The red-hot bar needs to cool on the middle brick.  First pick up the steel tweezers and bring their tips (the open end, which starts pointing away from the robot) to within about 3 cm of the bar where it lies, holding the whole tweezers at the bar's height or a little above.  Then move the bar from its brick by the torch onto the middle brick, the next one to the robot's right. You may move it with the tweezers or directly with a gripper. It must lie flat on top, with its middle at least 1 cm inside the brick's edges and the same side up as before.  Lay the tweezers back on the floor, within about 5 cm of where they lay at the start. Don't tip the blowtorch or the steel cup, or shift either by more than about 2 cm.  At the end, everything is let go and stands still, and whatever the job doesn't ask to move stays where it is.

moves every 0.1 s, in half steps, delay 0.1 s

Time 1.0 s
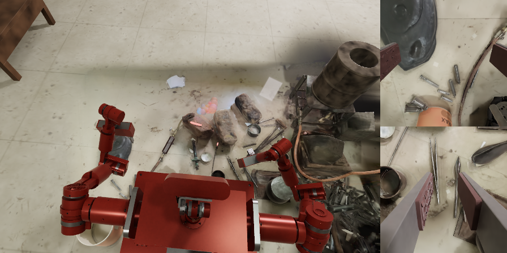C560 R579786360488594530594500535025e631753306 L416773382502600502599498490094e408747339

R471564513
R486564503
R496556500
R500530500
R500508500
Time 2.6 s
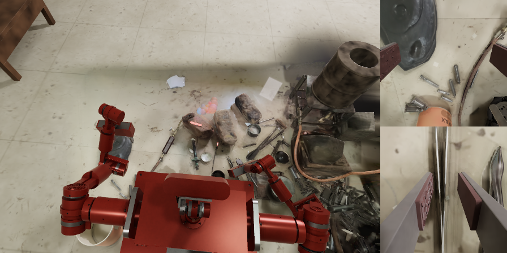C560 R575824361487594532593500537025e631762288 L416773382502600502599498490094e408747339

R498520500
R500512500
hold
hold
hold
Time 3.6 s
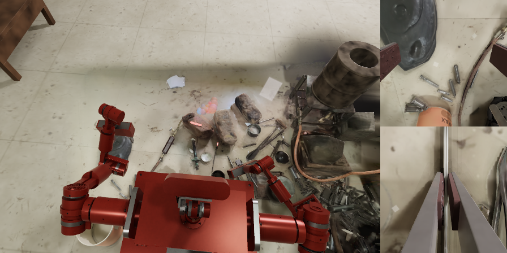C560 R575827362487594532592500538005e631762288 L416773382502600502599498490094e408747339

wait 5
R500476500
R500452500
R496428504
R495414507
R487404511
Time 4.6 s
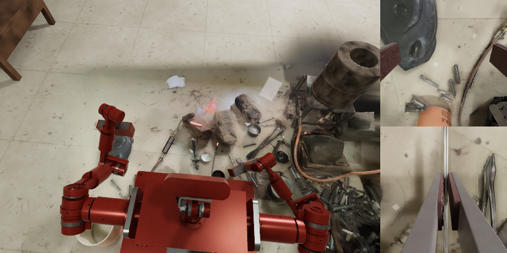C560 R575814361487594531592500538005e629760294 L416773382502600502599498490094e408747339

R481400516
R459416532
R438436546
R421462555
R413480560
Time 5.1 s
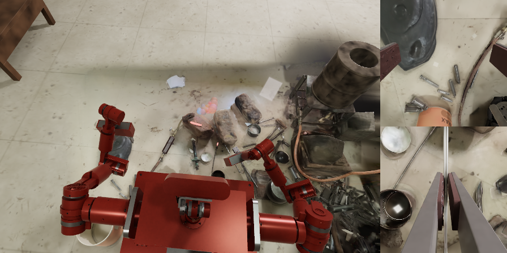C560 R565796369487594531592500538005e621755308 L416773382502600502599498490094e408747339

R411488558
R411488558
R411488560
R411488560
R421490557
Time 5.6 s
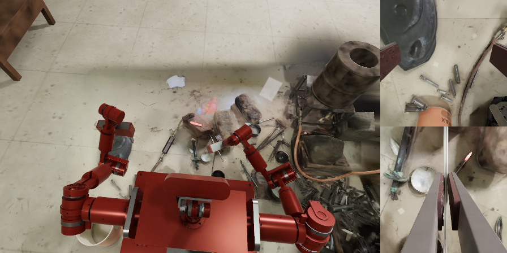C560 R540793386487594531593500538005e599746323 L416773382502600502599498490094e408747339

R429494557
R447504555e435464518
R460510550e445470511
R472516545
R478514544
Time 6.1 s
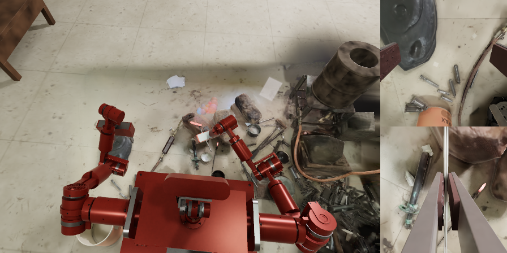C560 R527795400487594531592500538004e584738328 L416773382502600502599498490094e408747339

R488508525
R495500507
hold
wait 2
R510490477
R520480454
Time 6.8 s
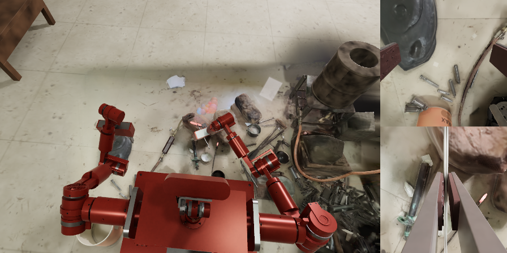C560 R526794402487594532592500539004e583736329 L416773382502600502599498490094e408747339

R539484440
R550488435
R570500435
R585508438
R591512438
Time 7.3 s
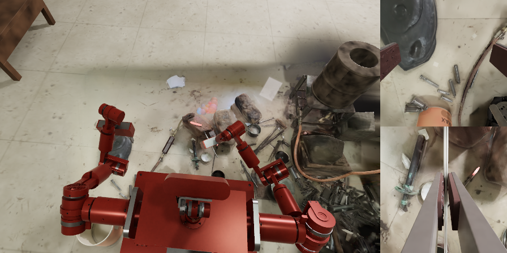C560 R541792385487594532592500539004e597747321 L416773382502600502599498490094e408747339

R591512438e570546447
R593512437e569540443
R591514438
R589520440
R587528440
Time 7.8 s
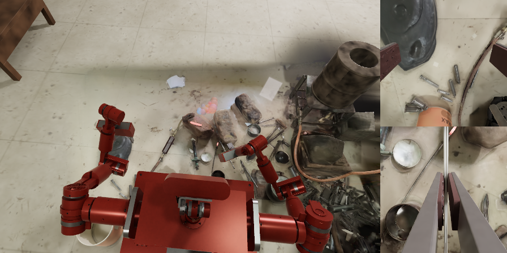C560 R564795369487594532592500538004e616757307 L416773382502600502599498490094e408747339

R566552454
R547572470
R526584482
R515590487
R505582491
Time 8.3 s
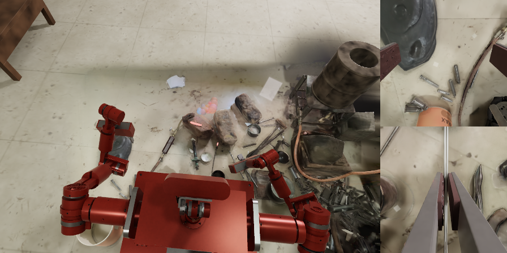C560 R574813362486594532592500538004e627762291 L416773382502600502599498490094e408747339

R504574496
R502552498
R502532498
R500522500
R500518500
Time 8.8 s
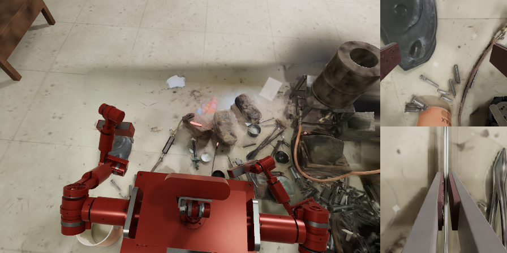C560 R575825362487594532592500538004e627764286 L416773382502600502599498490094e408747339

R500510500
hold
hold
hold
R500500500500500498520
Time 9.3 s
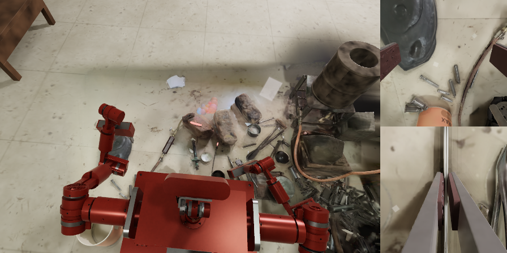C560 R575827361487594532592500538004e627764285 L416773382502600502599498490094e408747339

R500500500500500498520
R500500500500500500510
hold
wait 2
R500472500
R500444500
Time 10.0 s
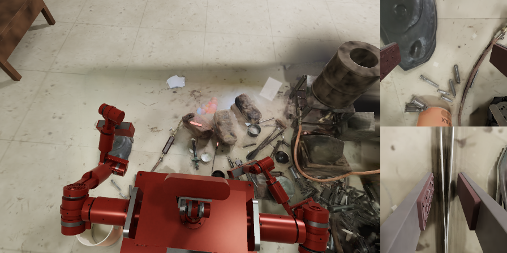C560 R575825360488594531592499539024e627764286 L416773382502600502599498490094e408747339

R497420506504498502500
R493410509507494505500
R488400517511490509500
R482392522515488509500
R467402537517486510500
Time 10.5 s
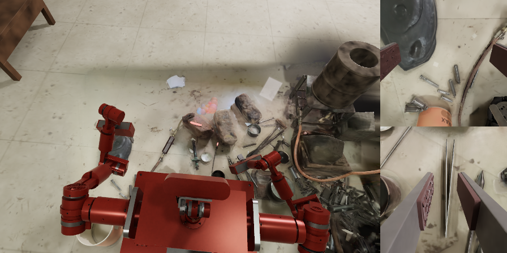C560 R572801364480591537590501544024e628761293 L416773382502600502599498490094e408747339

R455412552517484512500
R440436568517484512500
R431458579517486510500
R427470583515486511500
R425474585515486511500
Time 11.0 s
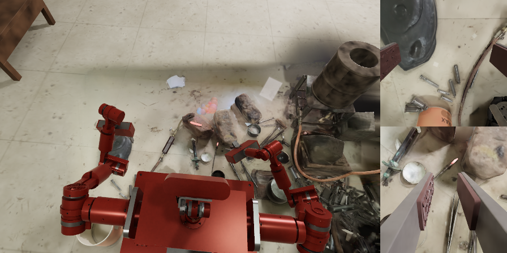C560 R557785382465581547582502556024e623757304 L416773382502600502599498490094e408747339

R423476585515488511500
R423476583515486511500
R423476583515486511500
R423476583515488511500
R423476583515486511500
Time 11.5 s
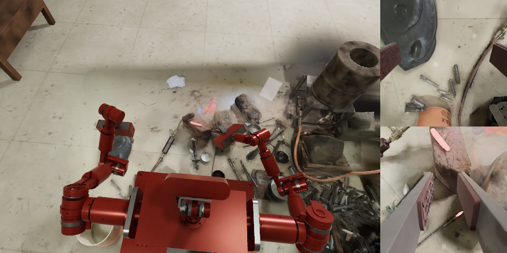C560 R537780405452570552575501566024e612752315 L416773382502600502599498490094e408747339

R423476583515486511500
R434498570513490509500
R445520557509492507500
R461540536502496504500
R474544522
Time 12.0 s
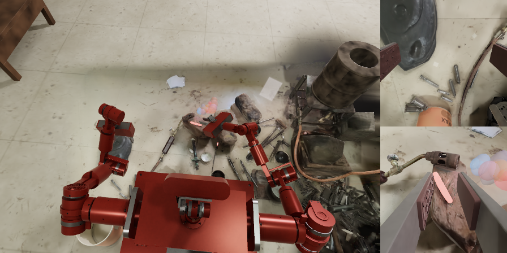C560 R522782422443562554569500573024e601747323 L416773382502600502599498490094e408747339

R487528509
R494506503
hold
hold
hold
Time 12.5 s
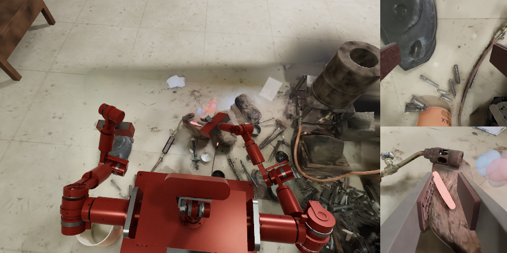C560 R520786423443562554568500573024e597746323 L416773382502600502599498490094e408747339

hold
R492520505500500498516
R485542511498500498516
R481546514496500498506
R479542512498498498500
R485528509
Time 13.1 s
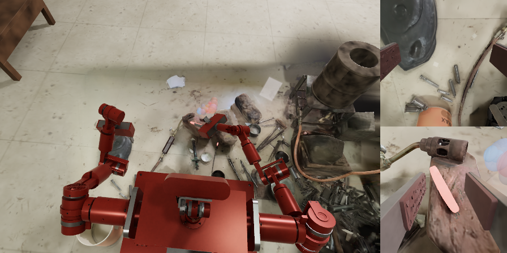C560 R517795425444564552568500573040e593744325 L416773382502600502599498490094e408747339

R490518505
R494514505
R494514505
R496506502
hold
